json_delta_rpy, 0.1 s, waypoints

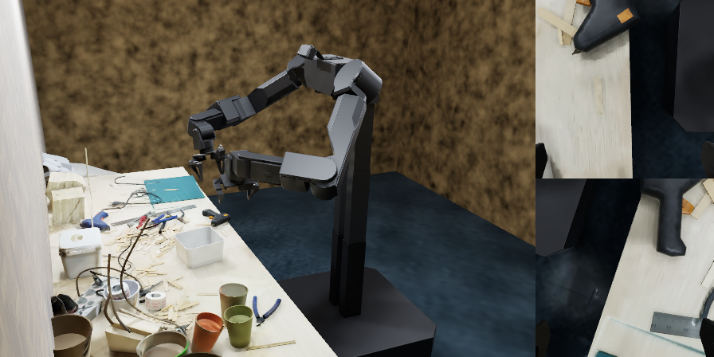R 538 -148 140, -10 24 -97, 92 39 1, 98. L 518 109 138, 2 -34 -94, -100 -4 0, 99. Base. Camera 938 1653 795, -31 -89 -34, -94 33 0

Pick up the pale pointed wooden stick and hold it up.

{"right": {"position": {"x": -0.2, "y": 0.7, "z": 0.3}, "rotation": {"roll": 0.3, "pitch": -0.2, "yaw": 0.2}}, "left": {"position": {"x": -0.1, "y": -0.8, "z": -0.2}, "rotation": {"roll": -0.4, "pitch": -0.7, "yaw": -0.3}}, "base": {"forward": 5.0, "left": 0.7, "turn_left": 0.0}}
